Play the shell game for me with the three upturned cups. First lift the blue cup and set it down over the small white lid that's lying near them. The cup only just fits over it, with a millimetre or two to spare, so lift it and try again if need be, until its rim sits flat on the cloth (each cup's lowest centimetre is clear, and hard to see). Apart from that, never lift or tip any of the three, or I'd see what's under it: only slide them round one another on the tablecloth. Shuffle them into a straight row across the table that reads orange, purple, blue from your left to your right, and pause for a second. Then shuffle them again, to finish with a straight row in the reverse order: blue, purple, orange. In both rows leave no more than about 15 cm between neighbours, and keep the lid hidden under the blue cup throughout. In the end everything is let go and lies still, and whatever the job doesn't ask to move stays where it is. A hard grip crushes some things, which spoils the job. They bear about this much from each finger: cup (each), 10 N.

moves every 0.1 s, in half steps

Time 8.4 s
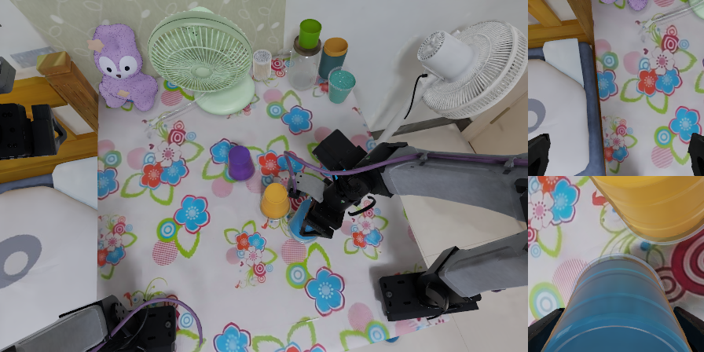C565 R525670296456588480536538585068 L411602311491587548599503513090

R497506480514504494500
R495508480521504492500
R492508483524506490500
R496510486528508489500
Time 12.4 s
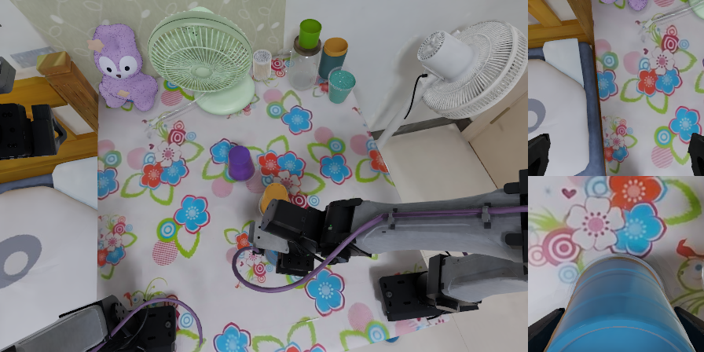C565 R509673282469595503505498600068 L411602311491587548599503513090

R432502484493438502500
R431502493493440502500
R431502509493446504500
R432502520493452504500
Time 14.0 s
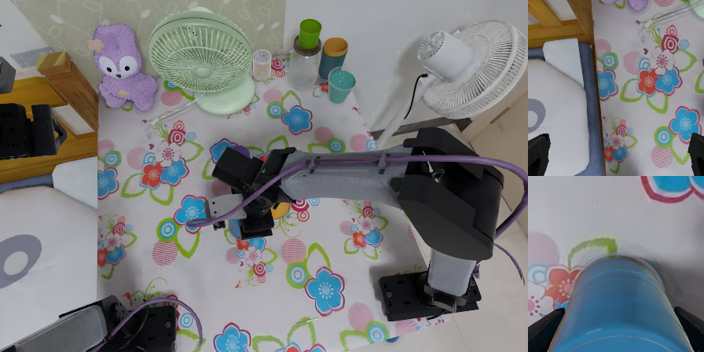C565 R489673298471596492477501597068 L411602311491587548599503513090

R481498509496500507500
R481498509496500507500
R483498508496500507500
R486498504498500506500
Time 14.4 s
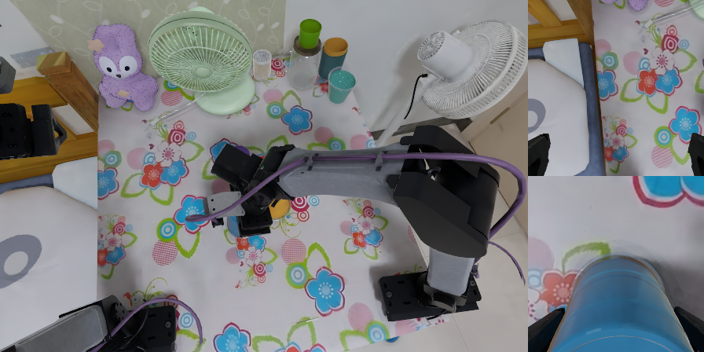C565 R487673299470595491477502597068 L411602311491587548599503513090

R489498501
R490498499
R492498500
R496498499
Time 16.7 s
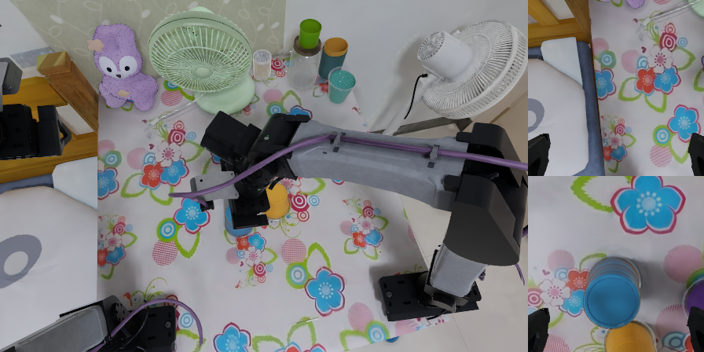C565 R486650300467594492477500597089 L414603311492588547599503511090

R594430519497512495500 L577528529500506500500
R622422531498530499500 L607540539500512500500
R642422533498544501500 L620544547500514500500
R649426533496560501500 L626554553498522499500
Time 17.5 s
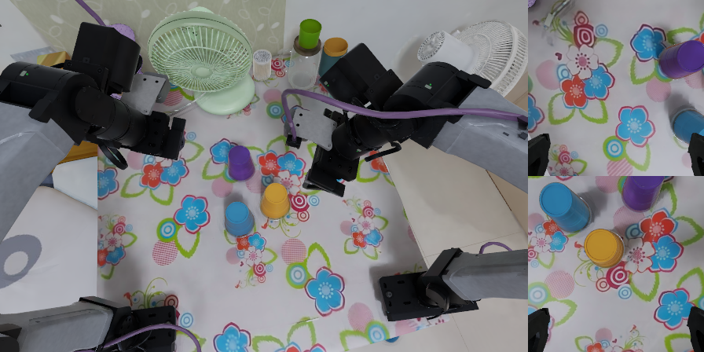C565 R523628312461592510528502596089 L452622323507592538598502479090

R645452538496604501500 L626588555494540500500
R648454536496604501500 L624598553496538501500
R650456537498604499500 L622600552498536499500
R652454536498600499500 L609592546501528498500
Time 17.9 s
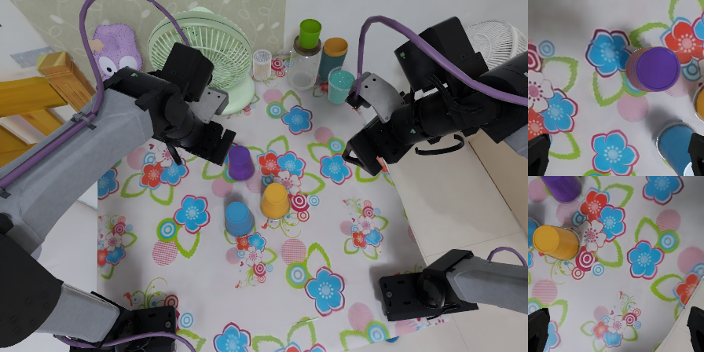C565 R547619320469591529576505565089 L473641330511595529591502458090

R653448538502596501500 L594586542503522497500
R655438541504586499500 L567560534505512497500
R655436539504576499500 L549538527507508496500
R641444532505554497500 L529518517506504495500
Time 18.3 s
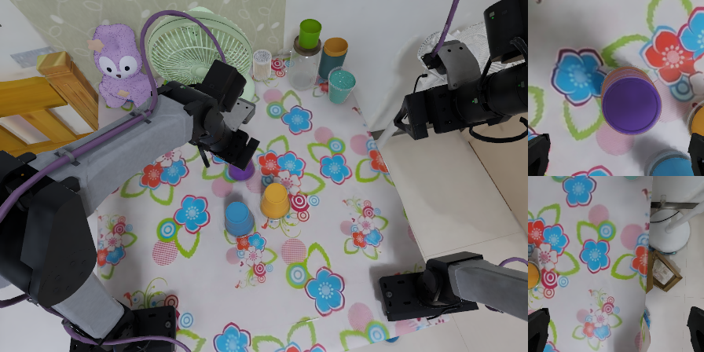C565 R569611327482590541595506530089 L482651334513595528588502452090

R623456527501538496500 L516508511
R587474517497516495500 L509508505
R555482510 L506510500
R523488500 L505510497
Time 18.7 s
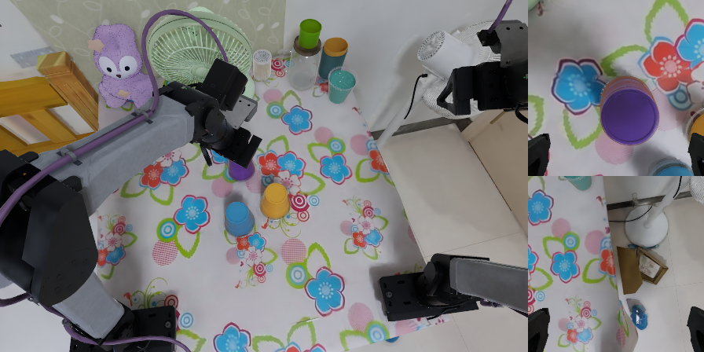C565 R587605332491590543599505511089 L484651336515594530587502452090

R507492496 L505510497
R501492496 L506508495
R502492499 L503506497
R504492499 L503502497
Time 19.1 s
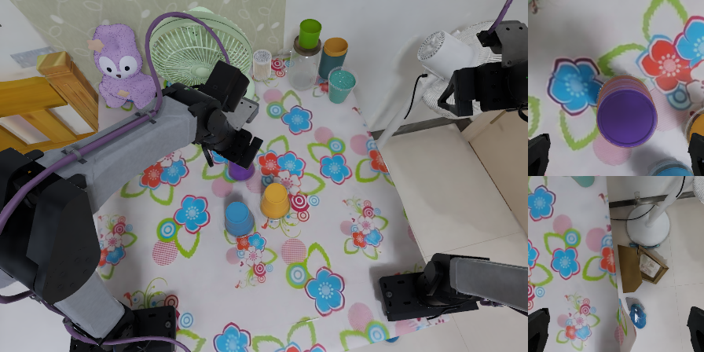C565 R587605332490590542599505514089 L484652335515594529587502451090

R504490499
R504492499
R504496499
hold
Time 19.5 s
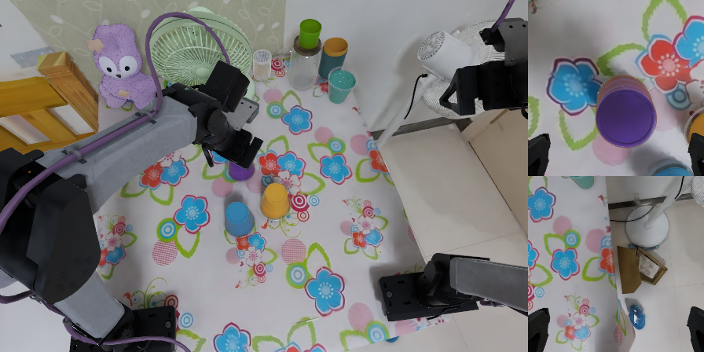C565 R587604332490590543599504514089 L484652335515594529587501451090

hold
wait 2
L504510499500500500495
L510522501500500500495
L512556501500500500495
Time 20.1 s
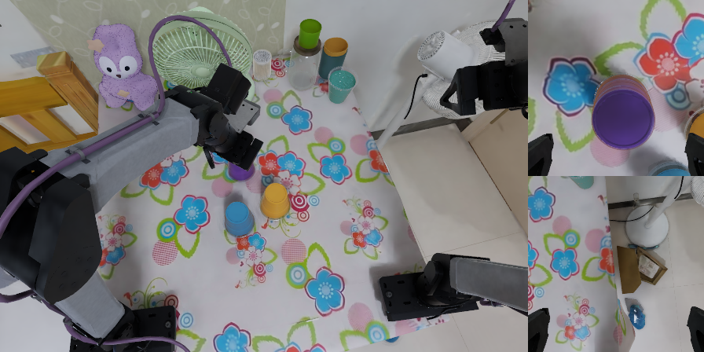C565 R587604332490590543599504514089 L485654335515595529587501450085

L512584503500500500495
L507592506502498501495
L505580512
L507548519507496496500
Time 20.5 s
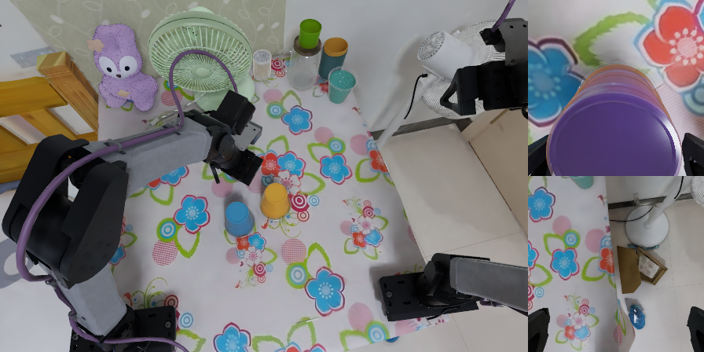C565 R587604332490590543599504514089 L485670332513596525586501449080

L508526523510496495500
L508508521509496496500
L504500516507498498500
L501498511504498499495
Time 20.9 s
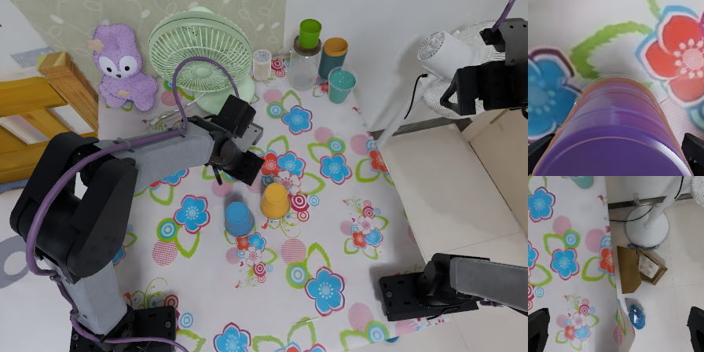C565 R587604332490590543599504514089 L486672334515595528586501450079

L500498508502498499495
L498500506502498501495
L496500505502498501495
L497500503502498501495
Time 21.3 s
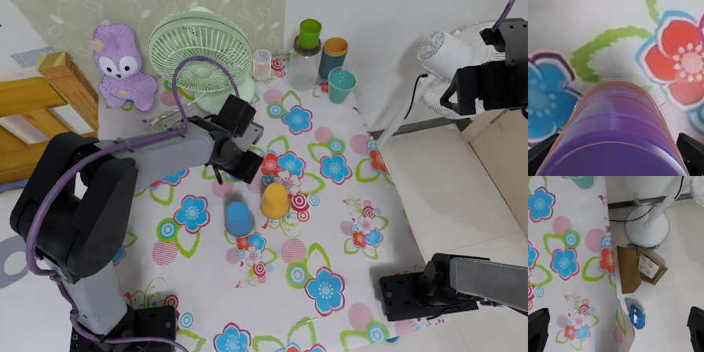C565 R587604332490590543599504514089 L486672335515595529586501450073

L497500503500498500495
L498500501500498500495
L498500501500498500495
hold
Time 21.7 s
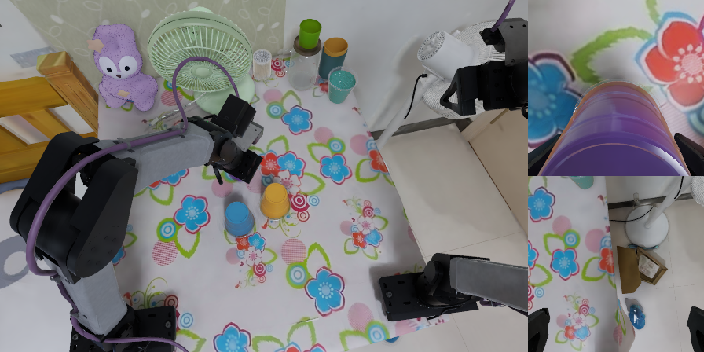C565 R587604332490590543599504514089 L487672335516594529587501450068

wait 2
L492502498
L487504494
L473504486500496500500
L457506477499494502500
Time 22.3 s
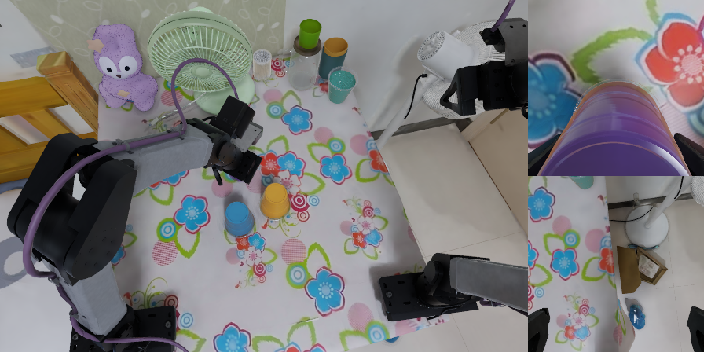C565 R587604332490590543599504514089 L486672335517594531587501451067

L436506463497490503500
L416506453494486505500
L408506442492484506500
L408506438492484506500
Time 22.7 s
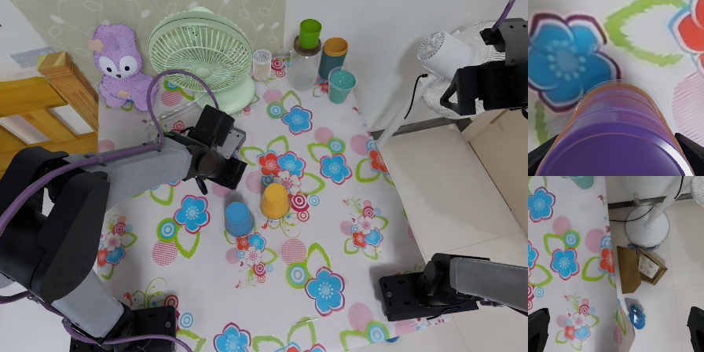C565 R587604332490590543599504514089 L478672331517593533590500456068

L413506433492486506500
L417506428492486506500
L423506421492488506500
L428506417492488506500
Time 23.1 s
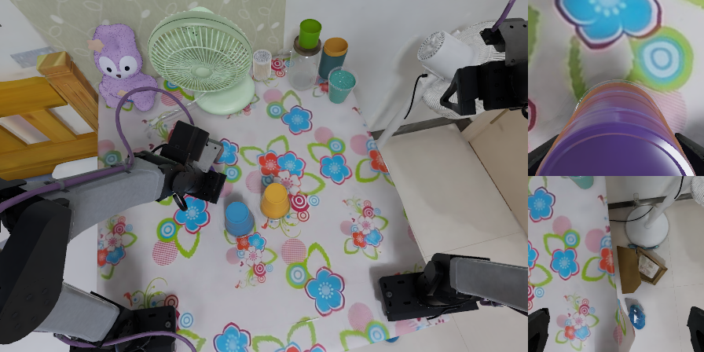C565 R587604332490590543599504514089 L465672321514593535593500463068

L438506411492492506500
L446506407492494506500
L463506404492502506500
L475504399492506506500
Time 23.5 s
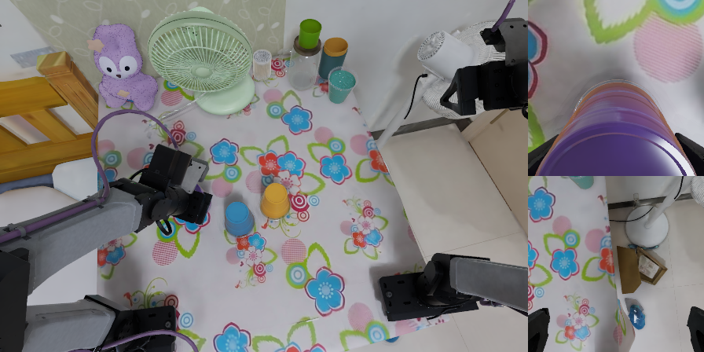C565 R587604332490590543599504514089 L459672309513593535594500465068

L489504407492512506500
L500504415492516506500
L504504437493514504500
L503504453493510504500
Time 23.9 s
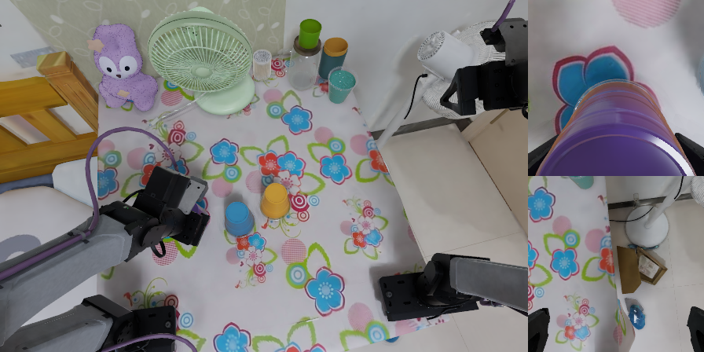C565 R587604332490590543599504514089 L459672299513593534591502459068

L499504466493506502500
L497504474493504502500
L497504476493504502500
L496504478493504502500
L496504478493504502500
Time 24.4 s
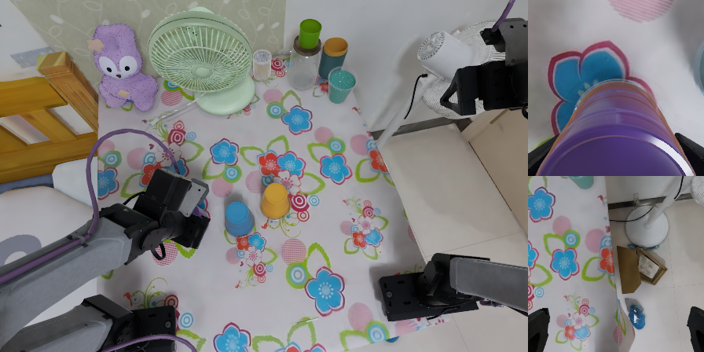C565 R587604332490590543599504514089 L459672298513593533591502458068

L496504478493504502500
L498504479493504502500
L498504485496502501500
L499504489
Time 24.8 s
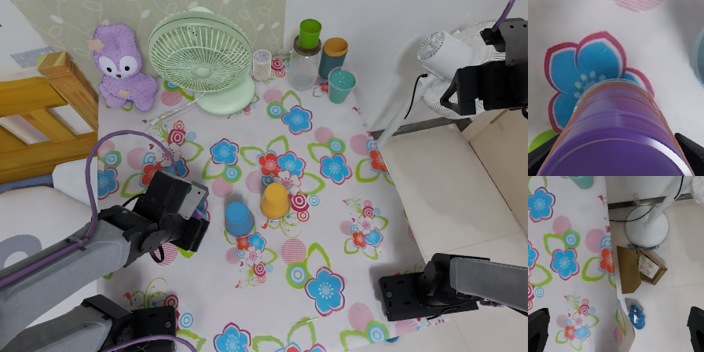C565 R587604332490590543599504514089 L459672297513594532591502458068

L500502494
L499502496
L499502496
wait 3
L501502498498500501522
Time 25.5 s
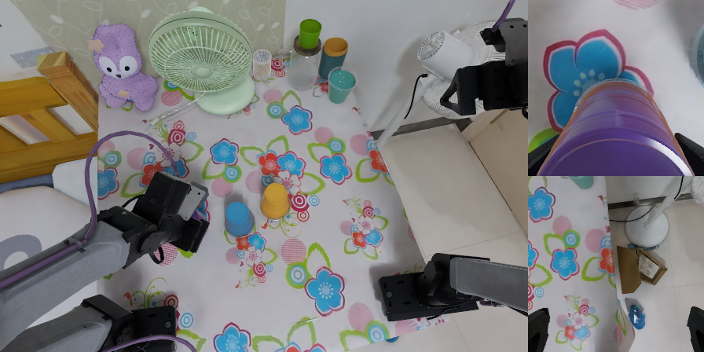C565 R587604332490590543599504514089 L459672296513594532591502458068

L501502498498500501522
L501498504500500500514
L507490521507500498500
L508490523509500496500
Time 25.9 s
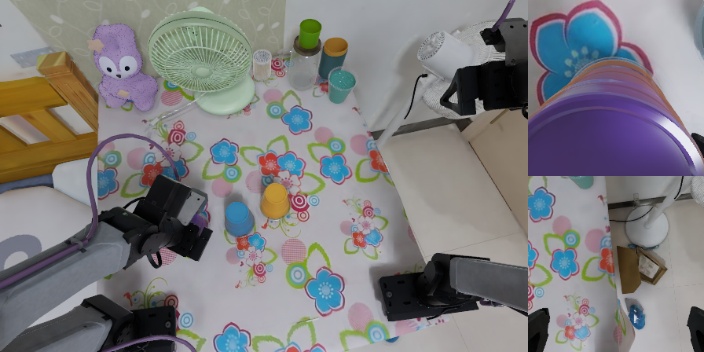C565 R587604332490590543599504514089 L458674293512596527590501457089

L508490523509498496500
L506476523509498496500
L505464518507498498500
L504428516
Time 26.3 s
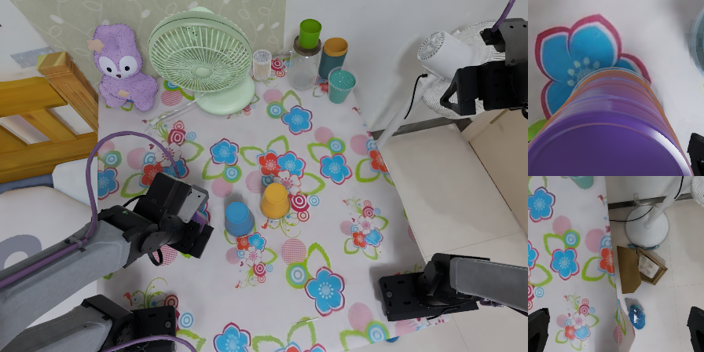C565 R587604332490590543599504514089 L458673294512595528590501457089

L501398511
L497384503
L492388491
L499420481492500506500
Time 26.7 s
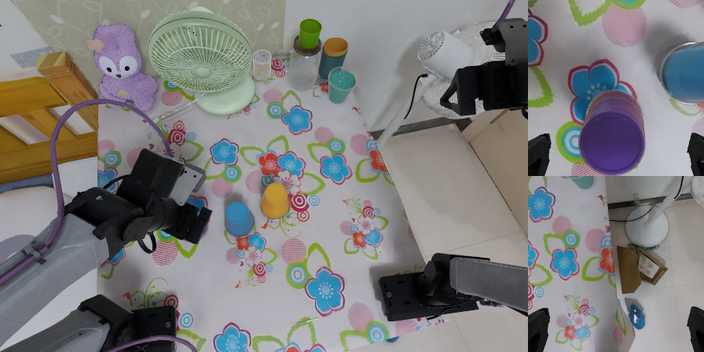C565 R587604332490590543599504514089 L461655299516593534590501457089

L509442482490502507500
L543472494492510506500
L573490507492516506500
L605504524496534505500
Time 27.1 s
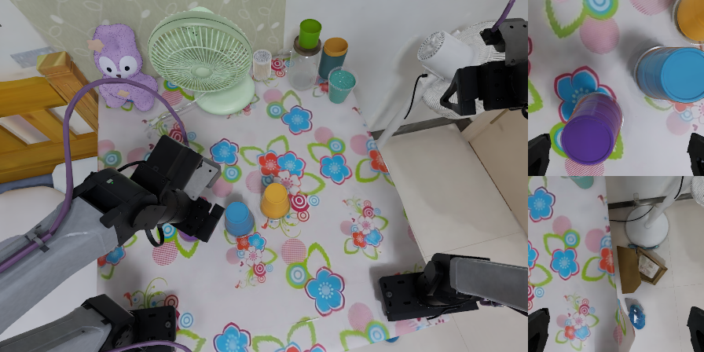C565 R587604332490590543599504514089 L470649298516595528586500448089

L626504539499546502500
L644500550505558497500
L655498553507566496500
L645500546508558494500
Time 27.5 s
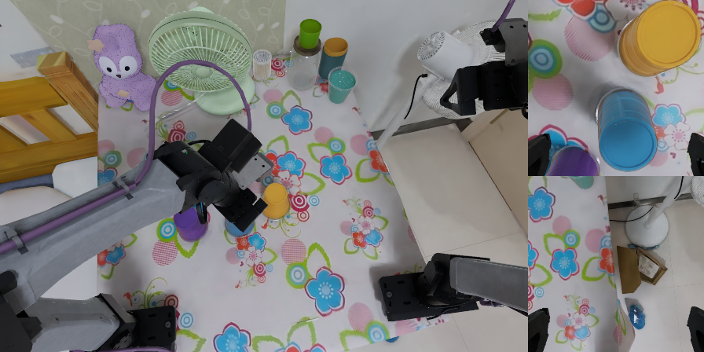C565 R587604332490590543599504514089 L492652305521596521568501427089

L630502540506548493500
L592502527506532495500
L565500519503520497500
L535496508502510499500
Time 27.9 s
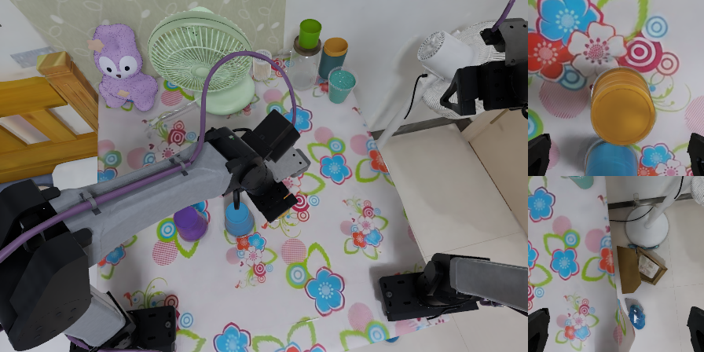C565 R587604332490590543599504514089 L506653310526595519556501417089

L520494504501506498500
L510496501
L508496500
L506496500
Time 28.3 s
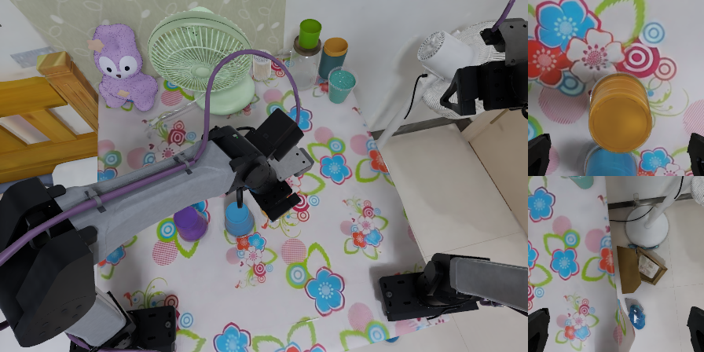C565 R587604332490590543599504514089 L507653310526595519555501417089

L506496500
L504498499
hold
hold
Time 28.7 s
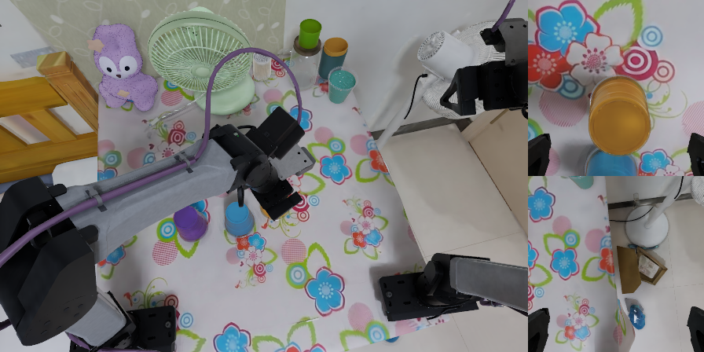C565 R587604332490590543599504514089 L508653311527595519554501416089

hold
hold
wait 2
L501512502502500501495
L501524502502500501495
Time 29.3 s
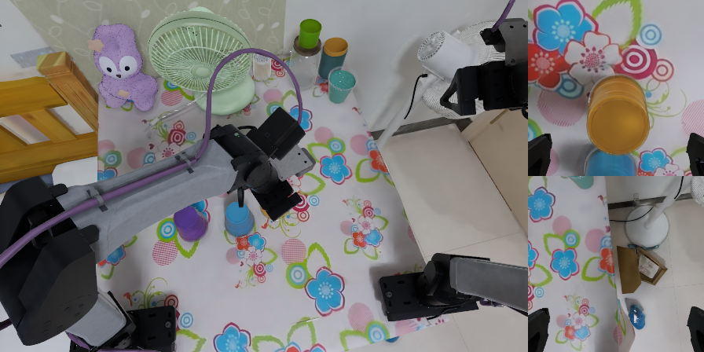C565 R587604332490590543599504514089 L508653310527595518554501416086

L501558502502500501495
L499590502
L496602501
L499592504
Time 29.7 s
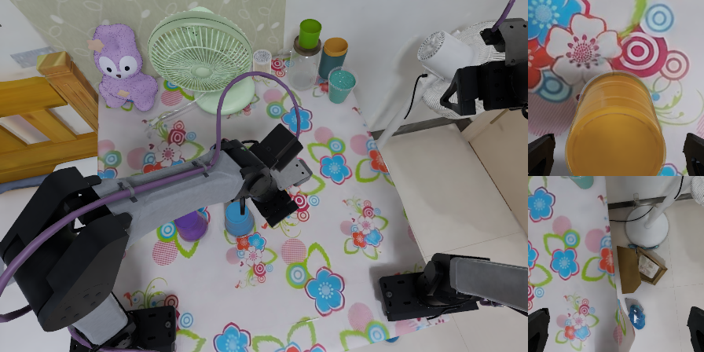C565 R587604332490590543599504514089 L507664309525595516554500416083

L504560509506498495500
L507538512506498493500
L504520509506498495500
L501514504
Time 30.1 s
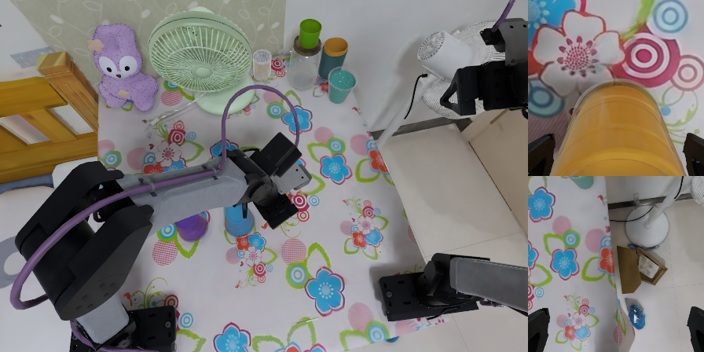C565 R587604332490590543599504514089 L508671311527595518554501416083

L496512501502498499495
L492514498500498500495
L491514495499498502495
L491512495499498502495
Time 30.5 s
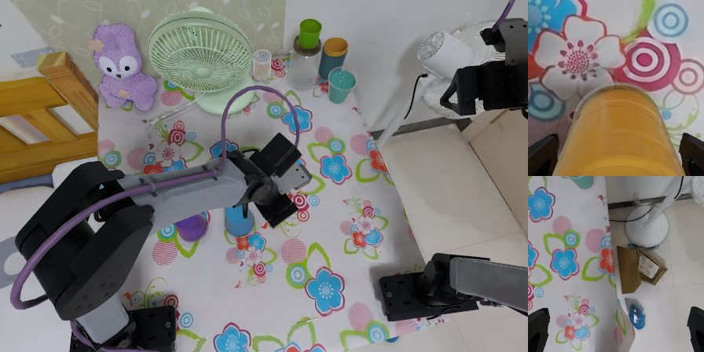C565 R587604332490590543599504514089 L509671311527594519554501416077

L490510497499498502495
L494506500500498500495
L498502501500498500495
L499500504502498501495
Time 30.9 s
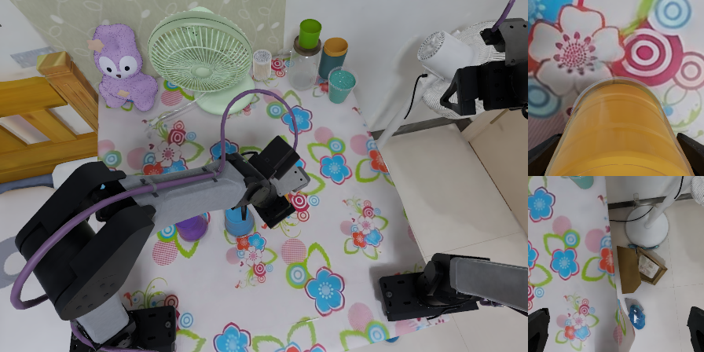C565 R587604332490590543599504514089 L508672310527595518554501416071

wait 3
L496500507
L494500513500496500500
L489504530500492500500
L485504544500488500500
L470504568500480500500
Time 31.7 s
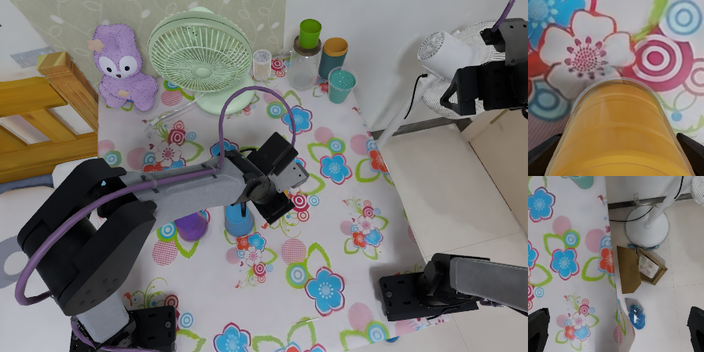C565 R587604332490590543599504514089 L508672312527594519555501417070

L454504580499476502500
L435504579499472502500
L421504573499472504500
L411504557497472503500
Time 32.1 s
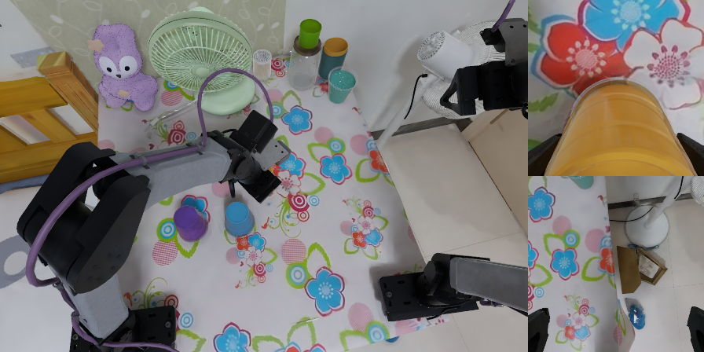C565 R587604332490590543599504514089 L498672326525594524568500427070

L405504549497472503500
L399504533497472503500
L396504520497474503500
L390504506496474505500
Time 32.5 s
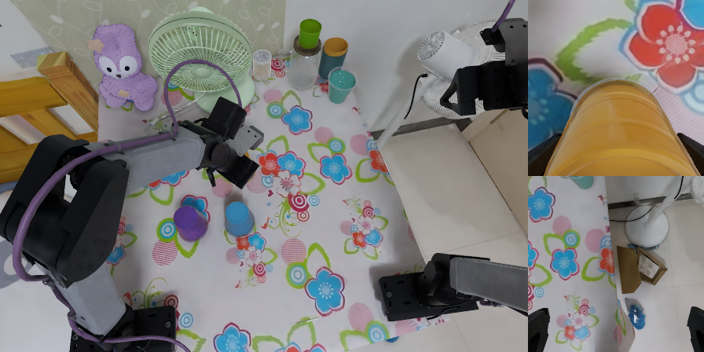C565 R587604332490590543599504514089 L484673334523593528578499437071

L384504498496472507500
L383504487496472507500
L385504481496472507500
L387502474494472507500
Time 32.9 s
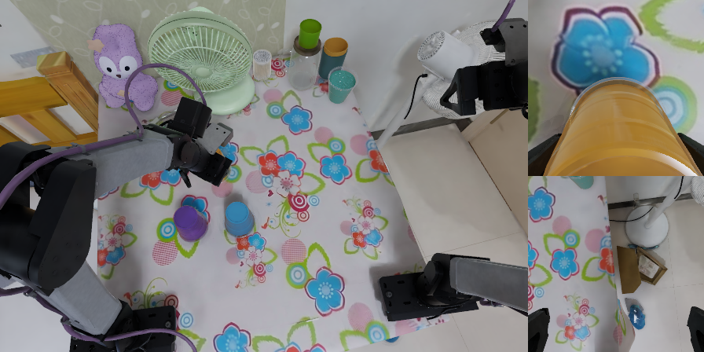C565 R587604332490590543599504514089 L468673334519593531587499450071

L388502470494472507500
L390502462494474507500
L394502455494474505500
L400502448496474505500
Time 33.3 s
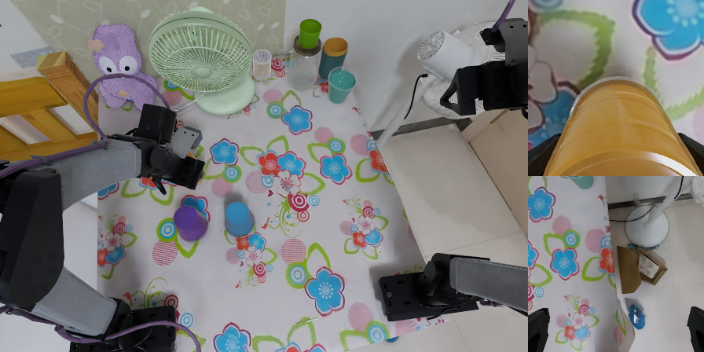C565 R587604332490590543599504514089 L453673331514594532593499462071

L406502444496474505500
L413502435494476505500
L418502432494476505500
L427502423494478505500
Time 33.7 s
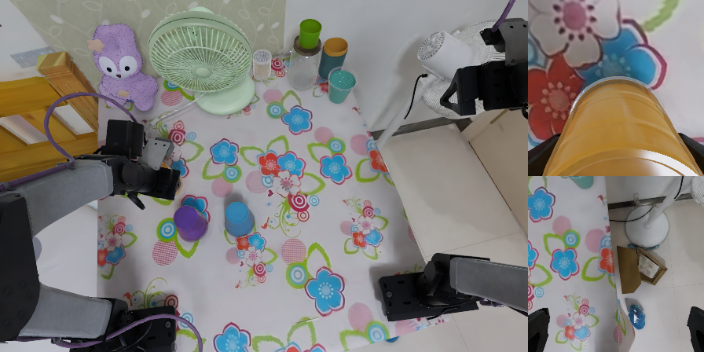C565 R587604332490590543599504514089 L438673322508594534598499478071

L435502417494480505500
L449502408494484505500
L463502406494488505500
L480502403494496505500
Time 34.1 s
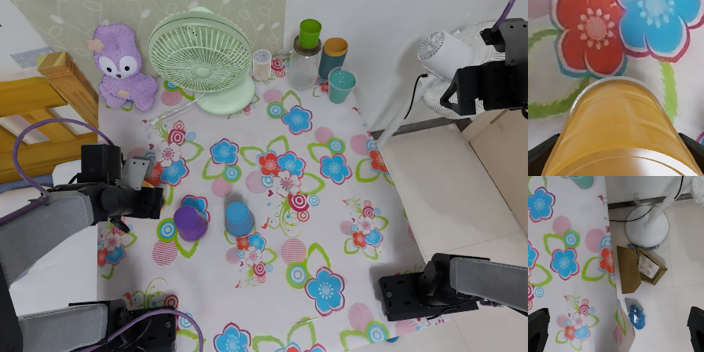C565 R587604332490590543599504514089 L431673309504593536599500488071

L493500402493500502509
L505500412493504502500
L512500422493508502500
L512500443496510501500
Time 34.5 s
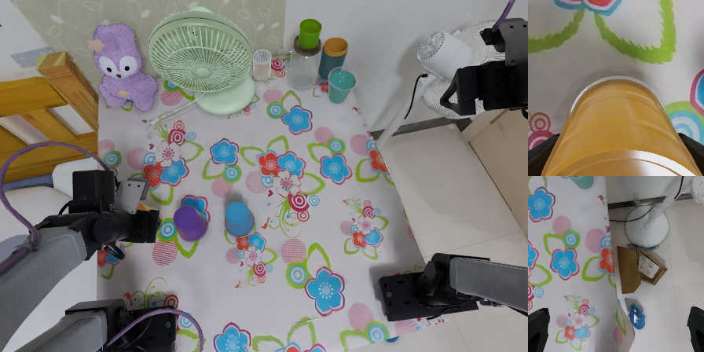C565 R587604332490590543599504514089 L431673297503594535599501489071

L512500458496510501500
L510500474496508501500
L507500483496506501500
L504498487498506501500
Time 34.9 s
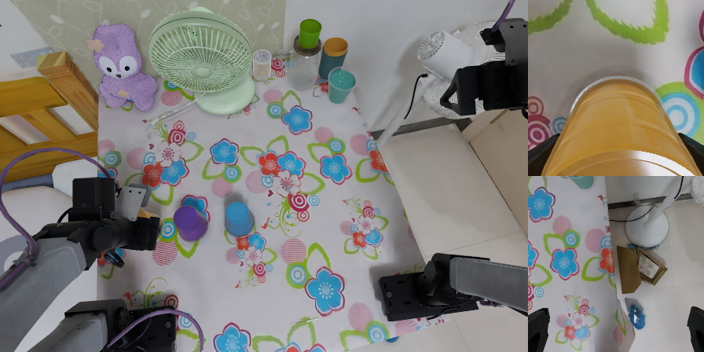C565 R587604332490590543599504514089 L431673294504594534599501487071

L503498488
L503498488
L503498490
L502500492
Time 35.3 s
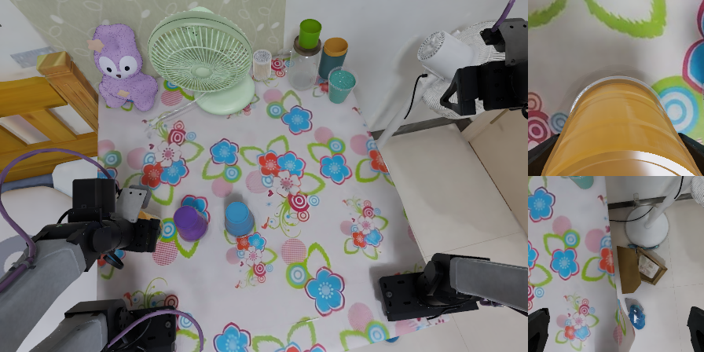C565 R587604332490590543599504514089 L432673293504594533599501486071

L501500496
hold
hold
hold
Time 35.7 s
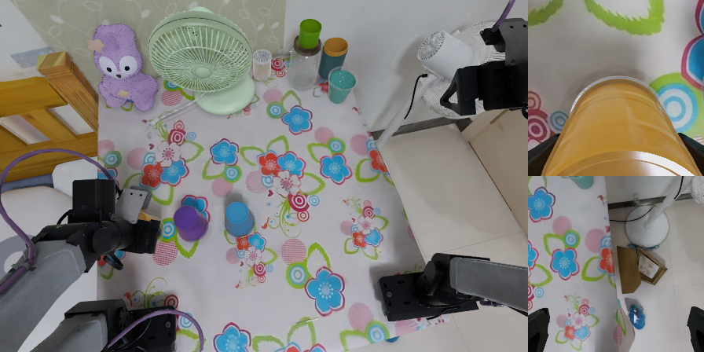C565 R587604332490590543599504514089 L432673293504594533599501485071

L502500501500498500519
L502500501500498500519
L500498500500498500511
hold
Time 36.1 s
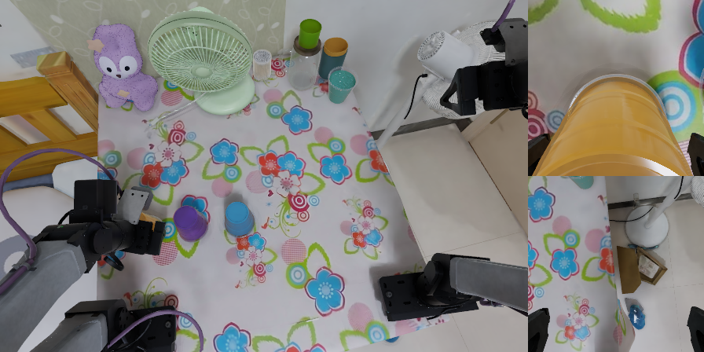C565 R587604332490590543599504514089 L432673293504595532599502484089

hold
L497498503
L497488503
L499478504
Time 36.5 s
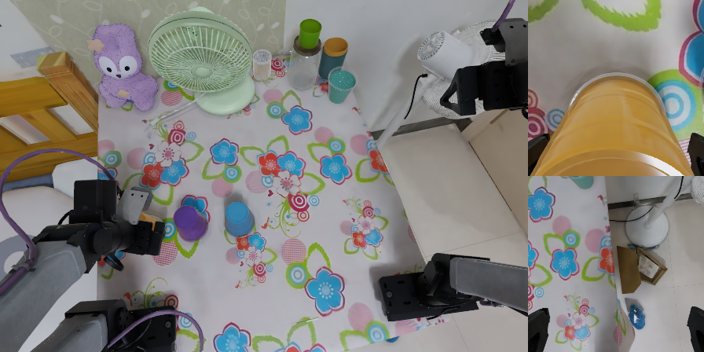C565 R587604332490590543599504514089 L432673292504595532599502484089

L499446504
L500418508
L499398510
L500400500
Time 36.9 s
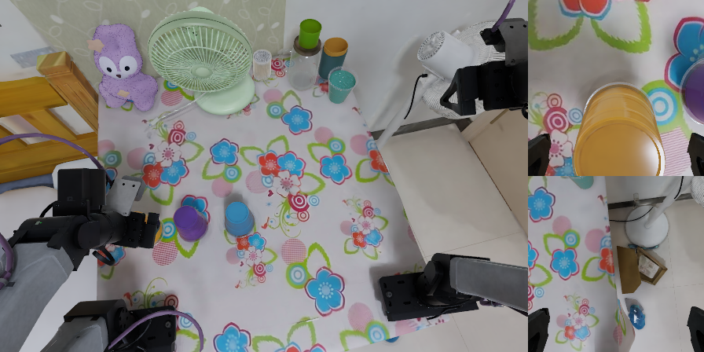C565 R587604332490590543599504514089 L432663294503593536599502484089

L499428487492500498500
L501452484490500499500
L501476484490500499500
L501486490
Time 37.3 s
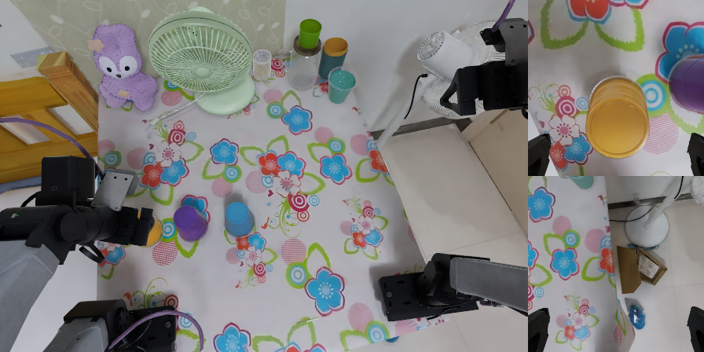C565 R587604332490590543599504514089 L432654293504594533599502484089

L501490498
L501490504
L500488508
L499488510
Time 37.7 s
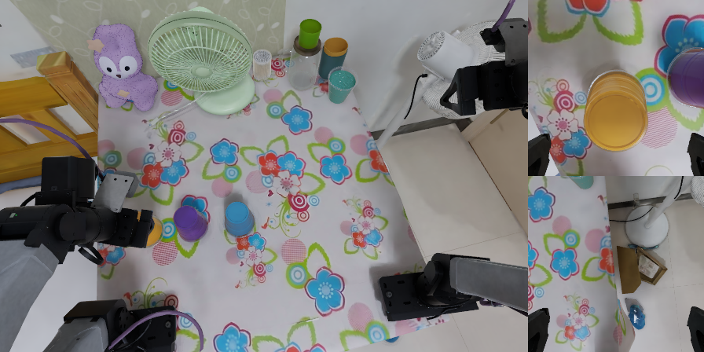C565 R587604332490590543599504514089 L432654292504595531599501484089

L499488510
L498494506
hold
hold
